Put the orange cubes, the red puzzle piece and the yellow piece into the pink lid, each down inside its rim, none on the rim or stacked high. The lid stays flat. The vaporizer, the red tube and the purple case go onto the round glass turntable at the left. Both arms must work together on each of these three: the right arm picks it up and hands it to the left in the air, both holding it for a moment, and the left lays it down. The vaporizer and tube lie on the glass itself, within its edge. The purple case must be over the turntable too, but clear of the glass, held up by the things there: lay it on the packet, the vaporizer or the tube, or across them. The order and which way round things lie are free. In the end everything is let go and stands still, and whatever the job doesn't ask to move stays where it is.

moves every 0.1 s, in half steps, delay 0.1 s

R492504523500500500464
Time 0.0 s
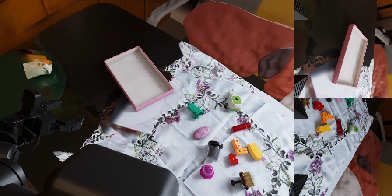C555 R616684306499558581600498503108e555666197 L434692374549560564581496441108e388672256

R486506544498500501464
R478504563498496501468
R477504568498496499482
R477506570498496499495
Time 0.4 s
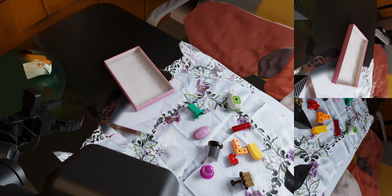C555 R614686314498560580600498503075e558667202 L434692374549560564581496441108e388672256

R476506570496496501500
R477506570496496501500
R477504570498494499500
R477506568498496499500
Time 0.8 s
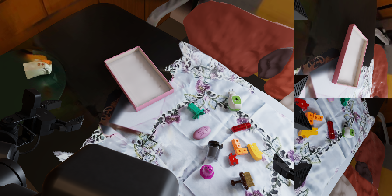C555 R609688327496562579600499505073e564668211 L434692374549560564581496441108e388672256

R477508568496496499500
R477506570
R479504569496496501500
R477506570
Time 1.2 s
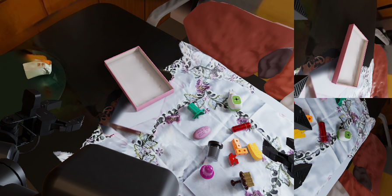C555 R605690340495564577600499508073e569669221 L434692374549560564581496441108e388672256

R480504571498496499500
R477506570496496499500
R477506568
R477504570496496499500
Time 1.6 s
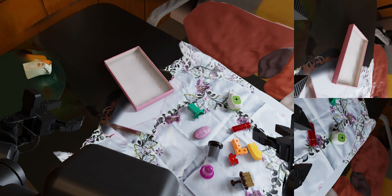C555 R601692353493566575600499509073e572669234 L434692374549560564581496441108e388672256

R477508568496496501500
R479504569498496499500
R479506567496496501500
R484500545
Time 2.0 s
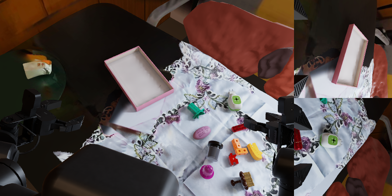C555 R597694366491568572599500512073e573667245 L434692374549560564581496441108e388672256

R491500538
R491504538498500499500
R485504540
R490500528
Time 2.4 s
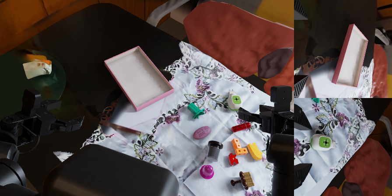C555 R594695374490570571599501513073e573666253 L434692374549560564581496441108e388672256

R492500521
R494502521
R494500521
R495500516500498500500
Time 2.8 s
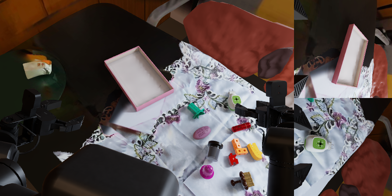C555 R593695378490570571599501513073e572665257 L434692374549560564581496441108e388672256

R496500516
R498500513
R495500512
R495500512
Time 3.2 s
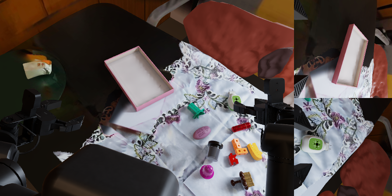C555 R592696381490570571599501514073e572664260 L434692374549560564581496441108e388672256

R497500511
R500500506
hold
hold
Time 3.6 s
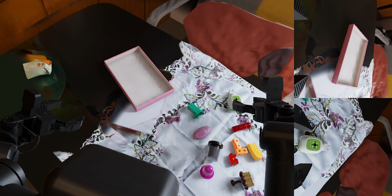C555 R592696382490570571599501514073e571664261 L434692374549560564581496441108e388672256

hold
R495516506498508499500
R488534510498516499500
R479542513499516502500
R486542509499514502500
R494536508500514500500
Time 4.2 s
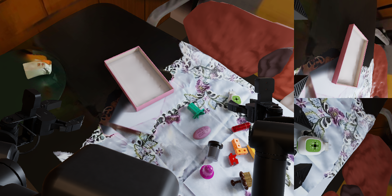C555 R590701385497571571600500504073e565667263 L434692374549560564581496441108e388672256

R495522504501508502500
R494520502e503500497
R503516503e511496496
R505518503
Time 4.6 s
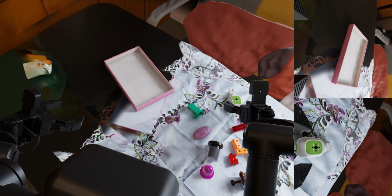C555 R589706386500570571600501499073e562668264 L434692374549560564581496441108e388672256

R499514504
R499512504
R499510504
R499510502
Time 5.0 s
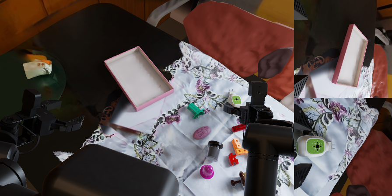C555 R589709386500570571600501499073e562668263 L434692374549560564581496441108e388672256

R499510502e511496496
R499506502e513496496
R504504499
hold
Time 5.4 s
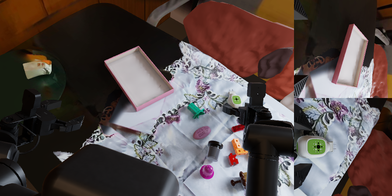C555 R589711387500570571600501499073e563668263 L434692374549560564581496441108e388672256

hold
hold
R502500499499500498460
R502500499499500498460
R500498500500500500460
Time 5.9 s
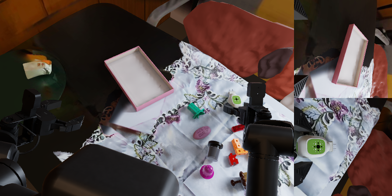C555 R589711387500571571600500499058e563668263 L434692374549560564581496441108e388672256

R500498500500500500460
R500498500500500500460
R500498500500500500460
hold
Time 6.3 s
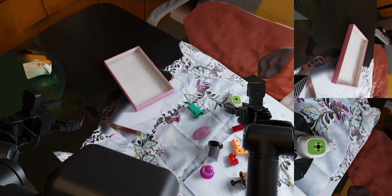C555 R589711387500571571600500499050e563668263 L434692374549560564581496441108e388672256

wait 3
R501476496 L500500500500500500465
R500452494 L500500500500500500465
R494432494501498498490 L500500500500500500468
R483430491501494498490 L500500500500500500481
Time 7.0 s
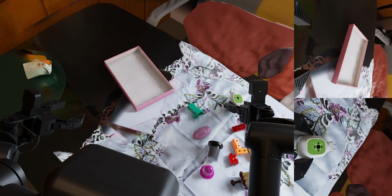C555 R589705385501571570600500499050e565667263 L434692374549560564581496441085e388671256

R465438490502486493490 L516496504504508499495e475488508
R453448489503478489490 L531492505506516500500e465484515
R437464486500476487490 L531494505509524501500
R435476485498476488490 L535494504511530501500
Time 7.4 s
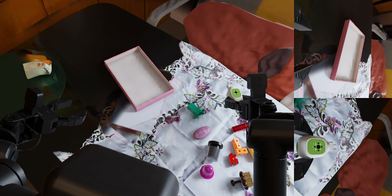C555 R582693383497570571599494510050e569665262 L438690375554557562576498435073e384670258

R427484487499476490490 L530498503509530501500
R431488486500476487490 L530496503509530501500
R427490487500474487490e522490489 L529494506511530501500
R426496485498476488490 L529494506511530501500
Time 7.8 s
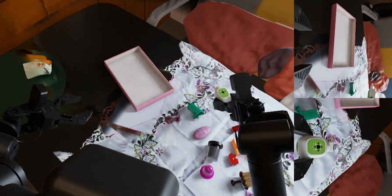C555 R568689381491571570596487526050e572664260 L445688376566553553560504420073e377666263

R429494488500476487490 L531496505511530501500
R428492489500476487490 L531494507511530501500
R427494487500476487490 L531494507511530501500
R428492489500476487490 L531494507513528500500
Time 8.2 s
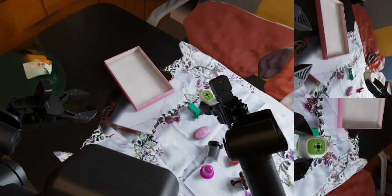C555 R554687378486572568589479541050e575662260 L452686377577549541541511410073e373664272

R427494487500476487490 L531494507511528501500
R429492488500476487490 L531494505511530501500
R427494487501476489490 L530492508513530500500
R429492488500476487490 L531496507510530499500
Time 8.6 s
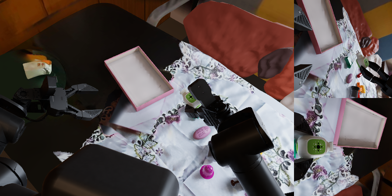C555 R540686376481573565579472555050e577659263 L458684377584546528522520404073e371663282

R427494487500476487490 L531494507511530501500
R429492488500476487490 L531494505511530501500
R429494488500476487490 L533494505511530501500
R428490489500476487490 L533496505511530501500
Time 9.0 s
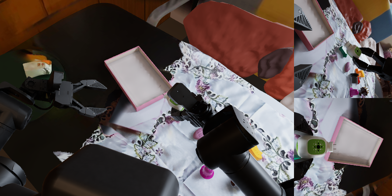C555 R526685373477575562566465567050e578655268 L465683378589544513500527404073e373662294

R425490487500474487490 L532496503513530500500
R426490489501474489490 L532496501513530500500
R428492489501476489490 L532498501511530501500
R428492489500476487490 L534496500511528501500
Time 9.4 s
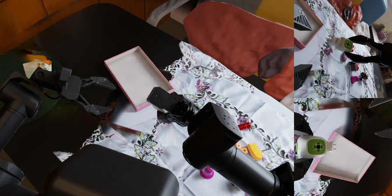C555 R511683371472577558551461577050e577650275 L471682377590544497479535409073e378662305

R429492488501482489490 L537498497512528498500
R434492491502490493490 L538498495512530498500
R458496494 L548500492506520500500
R482496497 L554500492504508499500
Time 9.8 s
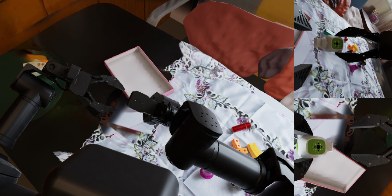C555 R499682369471578555540458581050e573647282 L478682376588545483462542417073e386662315

L535500491
L530500489
Re505492503 L532502488
Re505490503 L535502485
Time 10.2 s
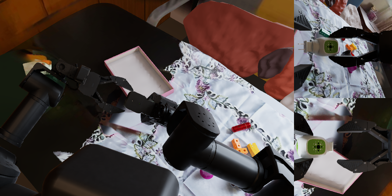C555 R498681368471578555540458581050e572647283 L485682374587545481461543419073e390664316

L522502489
L519502492
R498504499 L519502492
L519502492
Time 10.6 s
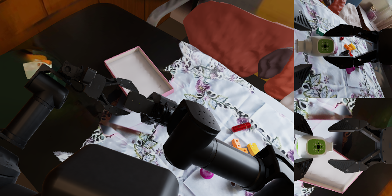C555 R498681369471578555540457581050e573646284 L490683372587545481461543419073e392665316

L515502493
L513502494
L513500494
L513502494
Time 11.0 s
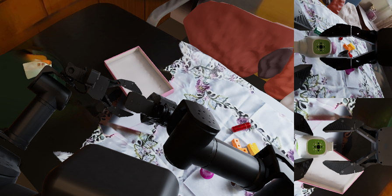C555 R497681369471578555540457581050e573646284 L492683371587545481460543419073e393665316

L513502494
L507500496
L504500499
hold
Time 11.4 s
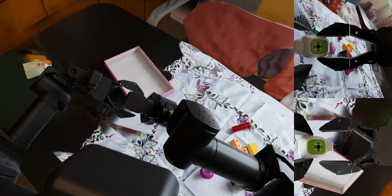C555 R497681369471578555540457581050e573646284 L494683371587545481460543419073e393666316

hold
L502500499500500500460
L502500499500500500460
L502500499500500500460
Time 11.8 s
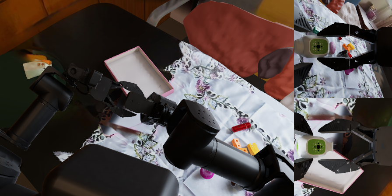C555 R497681369471578555540458581050e573646284 L494683371587545481460543419058e393666316

L501500498498500501460
L501500498498500501460
L499500498500502500460
hold
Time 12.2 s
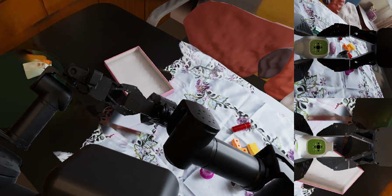C555 R497682369471578555540458581050e573646284 L494683371587545481461543419050e393666316

hold
hold
hold
R500498500500500500522
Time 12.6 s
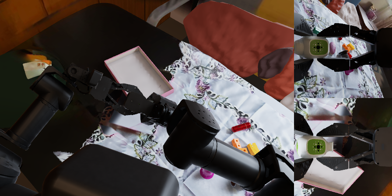C555 R497682369471578555540458581050e573646284 L494683371587545481460543419050e393666316

R500498500500500500522
R501498502500500500520
R502500499498500501509 L502500506
R515494487 L481504519
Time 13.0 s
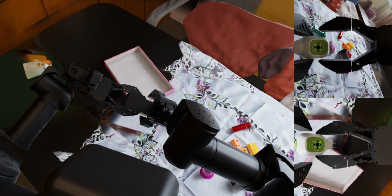C555 R497681369471578555540457581069e573646284 L494683370587545480459543419050e393666316

R528486475 L461510531
R539482471 L442514537498494501490
R543482470498498499500 L436514538497490503490
R553488473495494497500 L431514534495484504490
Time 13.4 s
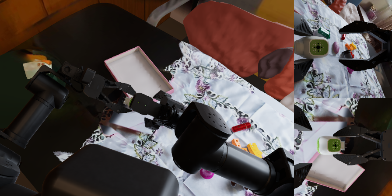C555 R503678365471579554539458582071e578644281 L486685375587545481461542418050e392665316

R557490480496492493500 L430510532492478502490
R563498487493492492500 L429510526490474503490
R559502488491490490500 L429508520489472505490
R565508495491490490500 L427506516489472505490
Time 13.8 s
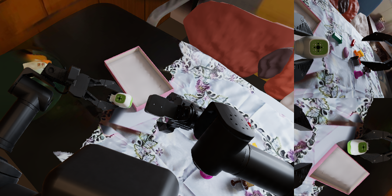C555 R513676361470582549532460586071e588637275 L473687380589546492473536411050e384663311

R564510497491490490500 L427504514491474505490
R566514498490492488500e535450477 L424504513491474505490
R563514502490490488500e529454479 L424502511491474505490
R563516502491490490500 L425500508491474505490
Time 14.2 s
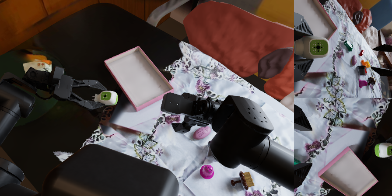C555 R524678360472587542522464590071e595628270 L459688383588548505489529405050e375660303

R566518503491492490500 L425500508490474503490
R564520503491492490500 L425500508490472503490
R562520504491490490500 L426502510491472505490
R564520503490490488500 L427500508491474505490
